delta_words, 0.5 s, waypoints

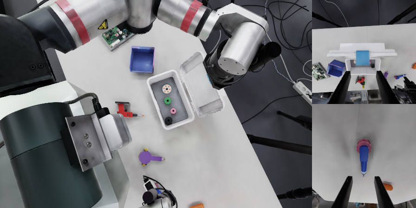R 35 862 -304, 15 97 -19, 80 -1 60, 47. L 198 626 196, 1 100 1, 34 0 -94, 58. Camera 918, 0 99 15, 100 0 0

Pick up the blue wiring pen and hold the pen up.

R right 1 down 15 tipnear 1 close 17 L right 0 tipaway 0 open 1
